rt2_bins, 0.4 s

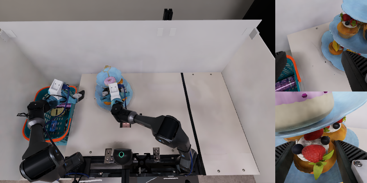R 406 102 155, 87 23 -43, 24 -97 -3, 62. L 367 313 208, 77 -33 -54, -40 -92 -1, 92. Camera -93 -30 935, 52 -1 -85, -2 -100 1

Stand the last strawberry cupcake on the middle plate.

0 128 128 128 127 128 129 42 128 128 128 128 128 128 5
